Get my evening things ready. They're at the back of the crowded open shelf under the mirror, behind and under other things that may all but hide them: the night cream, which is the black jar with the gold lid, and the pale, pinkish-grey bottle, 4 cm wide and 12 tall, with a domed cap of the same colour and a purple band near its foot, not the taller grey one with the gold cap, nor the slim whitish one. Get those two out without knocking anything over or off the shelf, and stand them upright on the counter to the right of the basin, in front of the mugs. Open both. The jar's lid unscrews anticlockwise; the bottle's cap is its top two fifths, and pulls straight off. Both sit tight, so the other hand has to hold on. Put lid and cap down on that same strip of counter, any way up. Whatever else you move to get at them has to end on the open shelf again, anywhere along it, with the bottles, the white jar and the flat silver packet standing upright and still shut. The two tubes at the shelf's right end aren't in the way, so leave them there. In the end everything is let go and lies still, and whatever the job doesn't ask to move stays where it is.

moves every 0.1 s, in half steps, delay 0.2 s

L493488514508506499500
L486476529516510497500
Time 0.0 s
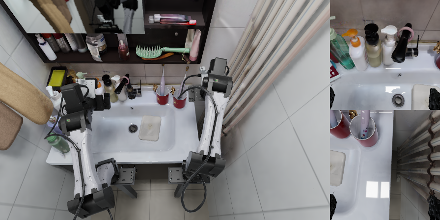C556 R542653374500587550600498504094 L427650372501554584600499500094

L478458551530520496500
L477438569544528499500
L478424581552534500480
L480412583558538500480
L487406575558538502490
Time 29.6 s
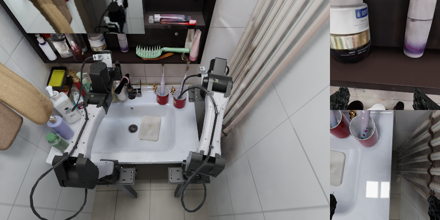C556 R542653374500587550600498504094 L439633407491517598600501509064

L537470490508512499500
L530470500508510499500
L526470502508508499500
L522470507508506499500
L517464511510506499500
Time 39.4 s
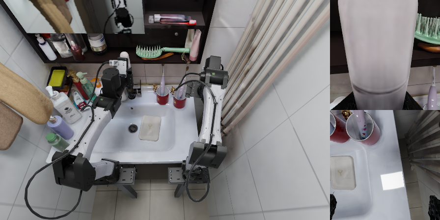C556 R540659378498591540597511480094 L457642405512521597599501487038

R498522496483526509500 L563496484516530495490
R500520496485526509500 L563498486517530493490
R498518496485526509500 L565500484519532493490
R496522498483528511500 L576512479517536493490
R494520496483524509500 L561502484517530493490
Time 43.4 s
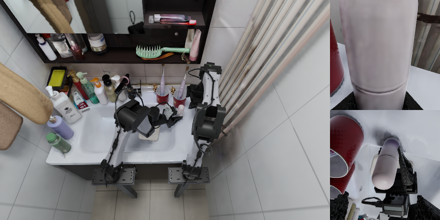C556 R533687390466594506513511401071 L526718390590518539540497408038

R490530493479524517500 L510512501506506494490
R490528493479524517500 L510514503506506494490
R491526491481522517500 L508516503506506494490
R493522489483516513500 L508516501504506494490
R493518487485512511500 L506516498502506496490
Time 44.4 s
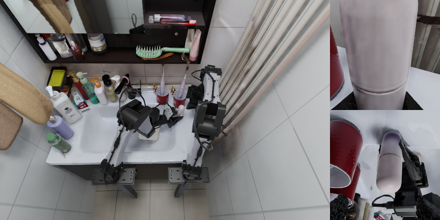C556 R532691392460591506497505400071 L527718391591513539539499408038

R495506486490502505500 L498516496
R495504488492502503500 L496516496
R497500488494500502500 L496514498
R499498490 L496514498496500504490
R498498494 L498514496496500504490
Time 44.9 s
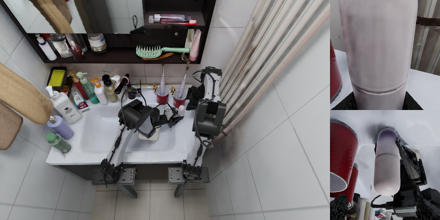C556 R531693391457590503494501400071 L528718391592511537538500407038

L498514496
L498514496
L498514498
L498514498
L498514498
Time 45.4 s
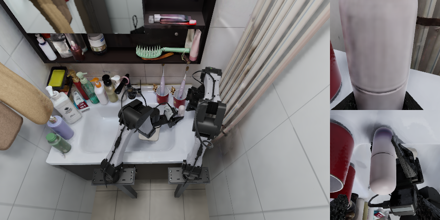C556 R531693390456590501494499400071 L528718391592511537537500407039

L498514498
L498514498
L498514498
L498514498
R496510502 L498510498
R490522501 L496506498
R484534501 L496504498
R483540509 L498500498
R481536517508500499500
R483530521510502499500
R485526521510502499500
R489516521510502499500
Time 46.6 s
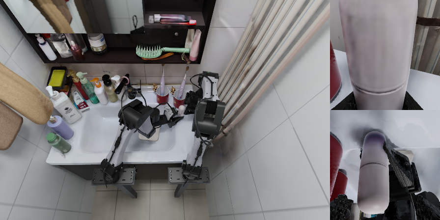C556 R529699388456590497495494400070 L528718391592511537537500407039

R489512519510502499500
R489512517510500499500
R489514515508500499500
R489514515508500499500
R489514517510500499500
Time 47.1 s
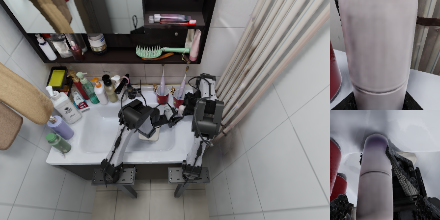C556 R527703389456590498494495400070 L528718391592511537537500407039

R489512515508502499500
R491506513508502501500
R495500516508500501500
R495498514508500501500
R495498514508500501500
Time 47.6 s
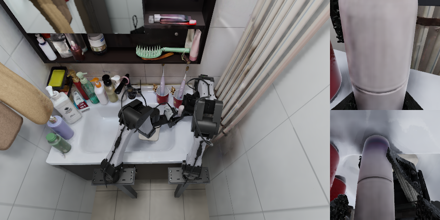C556 R526706389457590499494496400070 L528718391592511537537500407039

R495498514508500501500
R495498512506500500500
R495498508504500500460
R496498504504500500460
R498498500502500500460
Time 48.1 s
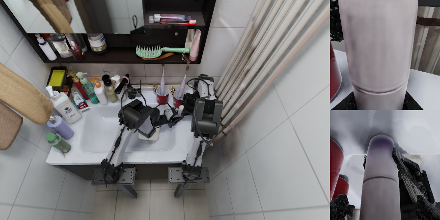C556 R526706390457590501494498400061 L528718391592511537537500407039

R500498500502500500463
R500498500502500500463
R500498500502500500463
hold
hold
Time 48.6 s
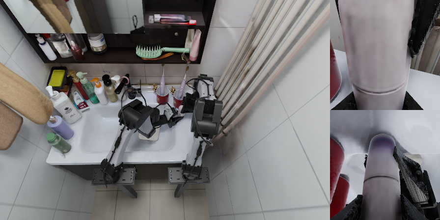C556 R526706390456590501494498400038 L528719391592511537538500407039

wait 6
R500490500 L496506498494500504490
R500484500 L496512496492500505490
R500476500 L496518494489500507490
R500468500 L496524494485500509490
R500462500 L496528494485500509490
R498454500 L494530494483500511490
R498446500 L494530494485500509490
R498440500 L494530494485500509490
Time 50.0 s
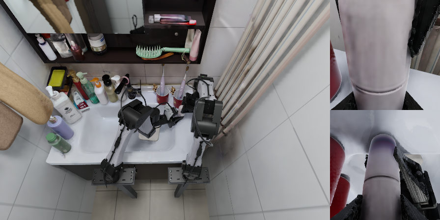C556 R526705390457590502494499400038 L528718391592512537537500407039

R498428502 L494528496487498509490
R496420504 L494528496487498507490
R496420504 L494532496487498509490
R496422504 L494538496489498509490
R494424502 L492540493489498509490
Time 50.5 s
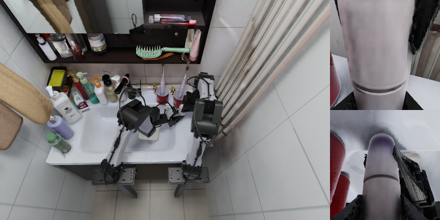C556 R526702390458591500494497400038 L529716390593510536536500407039

R496442500 L496512500
R498454500 L496510500500498502490
R498458502 L496508500
R500464498 L496508500
R502472496 L498504500502498498490
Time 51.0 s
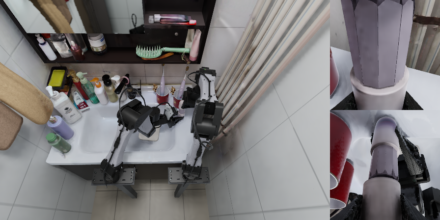C556 R525693391457590502494499400038 L528719390592514536536498407039

R502478494 L498500500
R504480494
R504480496
R504480496
R502484496
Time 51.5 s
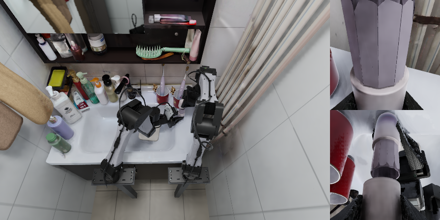C556 R525692391456590502494499400038 L528719390592514535536498407039

R502492496
R502498496
hold
hold
hold
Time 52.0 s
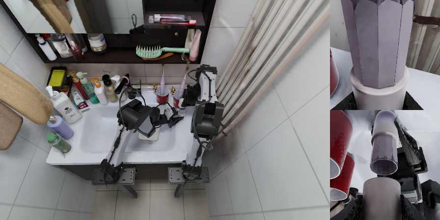C556 R525690391456590501494499400038 L528719390592513536536499407039

hold
hold
R525500512500504498490
R549500521500510498490 L500500500
R564506526500512498490 L500500500500498500527
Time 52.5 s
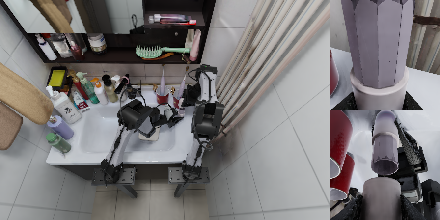C556 R525689391456590502494499400038 L528719390593513536536499407039

R571524523494512500490 L500500502500498500527
R555552516490508499490 L500500502500498500524
R539568513488504501490 L505470510508500495500
R528586508492500499490 L488456503513500493500
R523608510494498500490 L466446496513500493500
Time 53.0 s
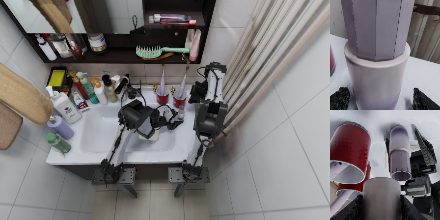C556 R535687395457590509485502401038 L527723388592518536537495407064

R521628509494498500490 L447436482513500493500
R523632514 L435422484515500493500
R523628518 L439402488519502489500
R523622518 L445388490525502488500
R519610515 L448380494525498486500
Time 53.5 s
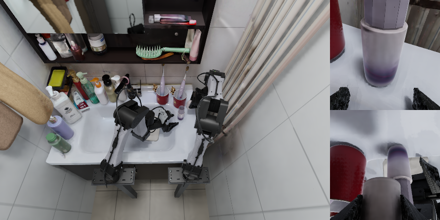C556 R537701395456590506485499401038 L518723385590522538541491409064

R515600509 L448380498525494488500
R512586505 L458392501523494488500
R510572503 L457390507521490487500
R510564501 L455394509519486489500
R508562497 L449388511519480489500
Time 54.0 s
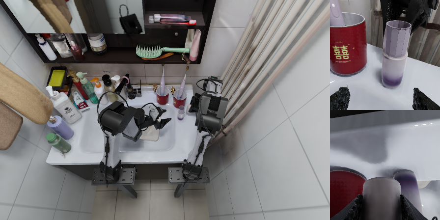C556 R539713397457590507485500401038 L506709385588516546547496412064

R507558492494498500490 L463406512517484489500
R507560490492498499490 L461410513515482489500
R507560488492498499490 L455414517511480489500
R507560488492498501490 L443398518513474489500
R505558486492498501490 L455408515515480489500
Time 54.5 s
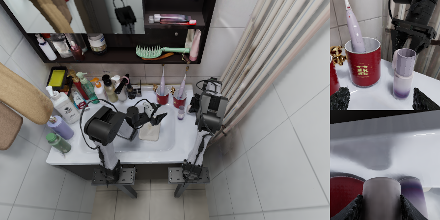C556 R539715398457590509485502401038 L499696386583510554555499416064

R505554486492498499490 L455412513513480491500
R505550486494500500490 L451418513509478491500
R505548486494500500490 L441404514511474489500
R505546488492500499490 L453414509513480491500
R507542488494498500490 L453418509511478491500
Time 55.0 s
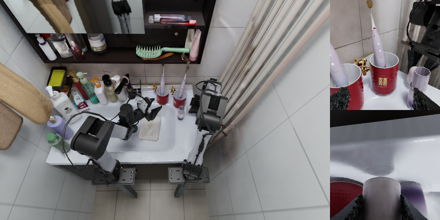C556 R539717398457590508485502401038 L491684388576506565565500424064

R507536490494500500490 L449416511511476491500
R505526490 L439398514515472489500
R504512496 L451406513517478491500
L451400515517478491500
L447392516519476491500
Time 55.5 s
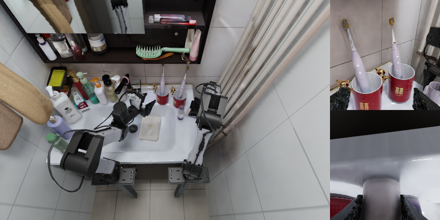C556 R540723397457590506485499401038 L482675390566503575575499434064

L435370518523472490500
L449382513525478490500
L449384511523476490500
L443388510523474492500
L431372511525470492500
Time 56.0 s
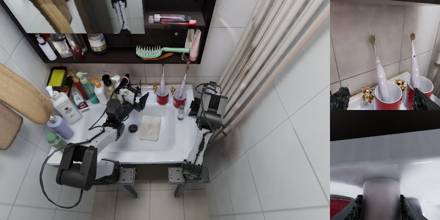C556 R540723397457590506485500401038 L474665393555500584584500445064

L443378506527476492500
L444380504527476492500
L440382502527474492500
L425370505529468492500
L444376498528476494500
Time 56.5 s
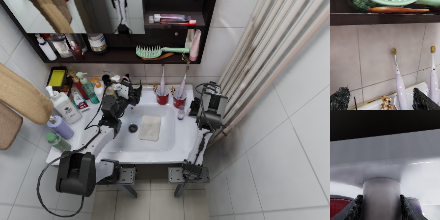C556 R540723397457590506485500401038 L464657396542497591591500458064

L442374496528474494500
L436376496528472494500
L424370497530468494500
L418362494534464496524
L418360492534464496524
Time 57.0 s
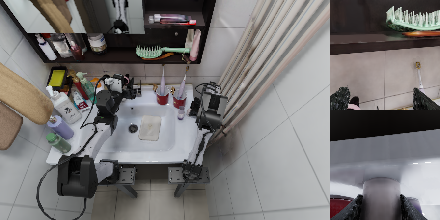C556 R540723397457590506485500401038 L454648399526492596596500474064

L420364491534466498513
L418366492532464498500
L418374494530464500500
L426384495528466502500
L428392495526468502500
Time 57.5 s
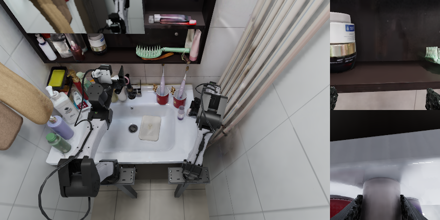C556 R540723397457590506485500401038 L440633402506483598600500494088

L436398492526470502500
L451406489524476504500
L462414493522482503500
L468418498522486503500
L472422498522488503500
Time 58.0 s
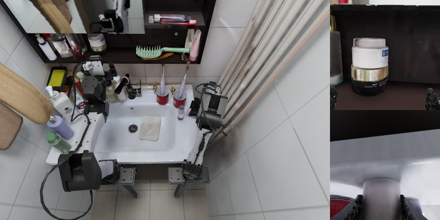C556 R540723397457590506485500401038 L429625405489478597599500511088

L478426499522490505500
L484426495522494505500
L486420493524494506500
L487418491526496506500
L489418491526496506500
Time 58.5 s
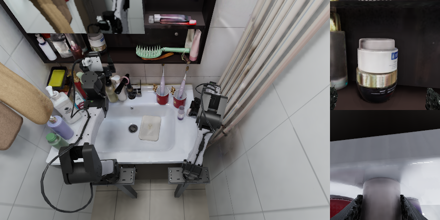C556 R540723397457590506485499401038 L426626410485480597599500515088

L488418493526496506500
L491414487528496506500
L491410481528496506500
L492410475530496506500
L494408474530496506500
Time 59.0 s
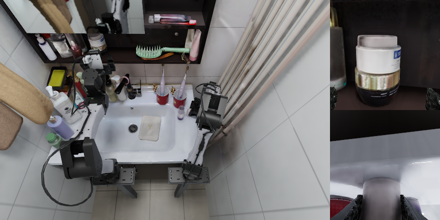C556 R540723397457590506485499401038 L425627413485481597599500516088

L492410473530496506500
L494412474528498506500
L494420476526498504500
L497442480520498503500
L501464484514500503500
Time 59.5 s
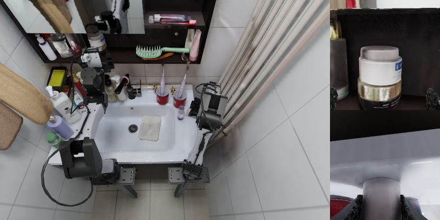C556 R540723397457590506485499401038 L424621413484476596599500517088

L501480488508500501500
L501488490
L503492492
L500496494
hold
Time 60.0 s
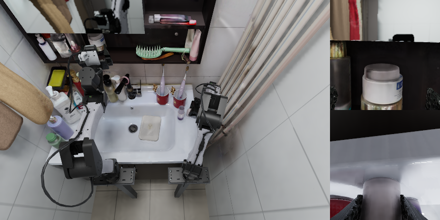C556 R540723397457590506485499401038 L424616411484469594598500517088

L500504500
L500506502
L500506502
L500506502
L500506502
L500506502
L500506502
L500506502
L500506502
L500506502
L500506502
L500504502
R500500500500500500521 L496506526
R500500500500500500521 L495508550
R500500500500500500519 L491508574
L488512587
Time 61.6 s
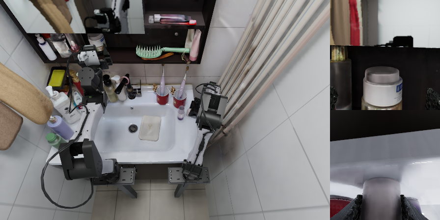C556 R540723397457590506485499401048 L424615411484468593598500517088

R500478500 L486508585
R500458500 L485500579
R500436502 L488494563
R502422504 L491494549506502500500
R500404496 L495496538
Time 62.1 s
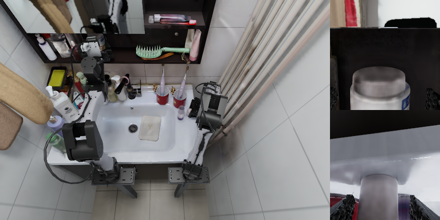C556 R540721396457590504485497401057 L422617426483471594598500518088

R501390486 L496496534
R501406486 L498498528
R501402482506498498500 L500502522
R500406478 L501504516
R497406480 L501504516
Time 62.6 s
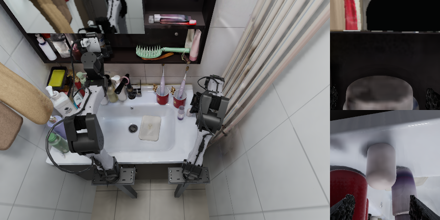C556 R540709396456590504485496401057 L421616431482470594598500519088

R497422484506498498500 L501504516
R497428482508498497500 L501504516
R497434484506498496500 L501504512
R499436486508498497500 L503502508
R501436490510498497500 L504496502
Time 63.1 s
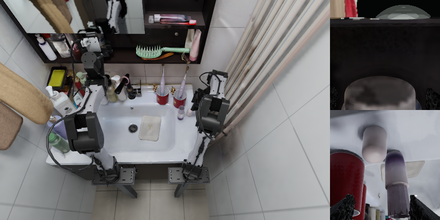C556 R540699394456590502485495401057 L420617432482470594598500519088

R501446490508498497500 L504494500
R501454492508498497500 L504498500
R500462494508498497500
R500468494510498497500 L502504502498500500460
R500468496510498497500 L500504502498500500460
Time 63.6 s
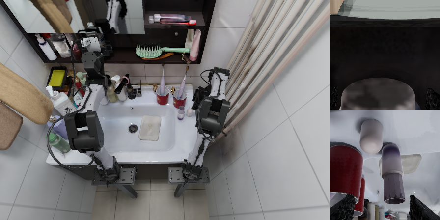C556 R540695393455589502485494401057 L420616433483468593598500518088

R500468498510498495500 L500504500498500500460
R500472498510498497500 L500504500498500500460
R500480500506498496500 L500504500498500500460
R500492502 L500504500498500500460
L500498498
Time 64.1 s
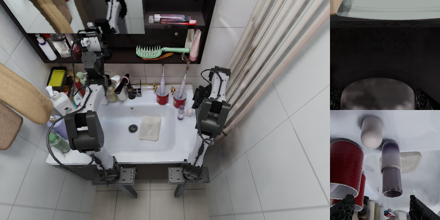C556 R540691392456590505485498401057 L421616433483468593598500518069

R500504502 L500492496
R500504502 L500492496
R500504502 L502486494
R498504502 L503480490
R498504502 L503480490
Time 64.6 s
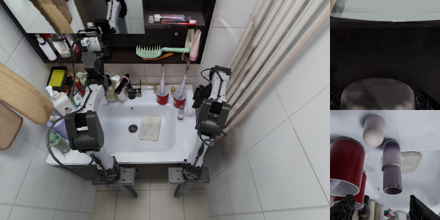C556 R540690392457590506486499401057 L420616433483469593598500518069

R498504502 L503480488
R500504500 L503480488
R500504500 L503480488
R500504500 L503480488
R500504500 L503480488
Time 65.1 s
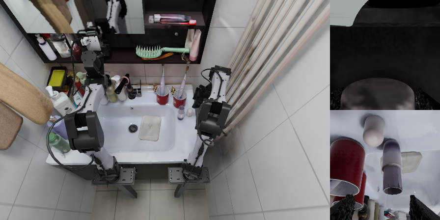C556 R540690392457590506486499401057 L420616433483470594598500518069

L503482488
R500504500 L503482488
L503482488
L503482488
L503482490
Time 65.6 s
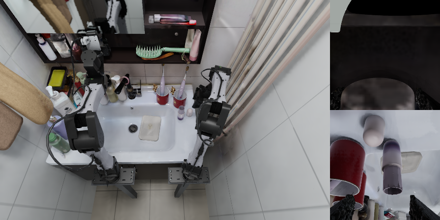C556 R540690392457590506486499401057 L420616433483471594598500518069

L501484492
L500486494
L500488496
L500490496
L500490496
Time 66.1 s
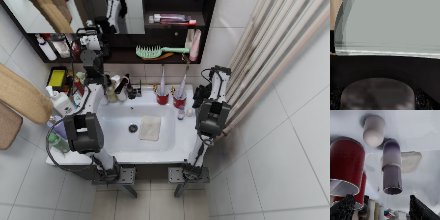C556 R540690392457590506486499401057 L421615432483471594598500518069

L500490496
L500490496
L500492496
L500492496
L500492498
L500494498
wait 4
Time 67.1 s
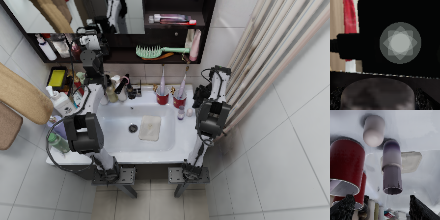C556 R540690392457590506486499401057 L421614432483469594598500518069

hold
L523502490500504500490
L544502477500510500490
L565504464500514500490
L583518460496516500490
L586536468492518499490
L582552476488516501490
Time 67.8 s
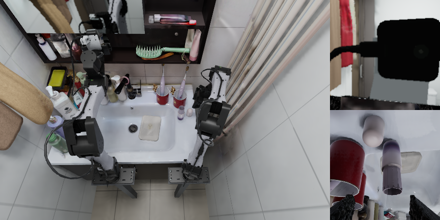C556 R540690392457590505486499401057 L426609427487465593599500513069

L573570491486510501490
L570580501486506501490
L563590512488502501490
L551592518488496503490
L529580518490492503490
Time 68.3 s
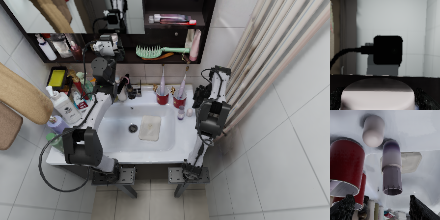C556 R540690392457590505486499401057 L444611420499465594600499500069

L518580523490490503490
L516588527488490503490
L514594533486492505490
L512604535481494507490
L506602534481494507490
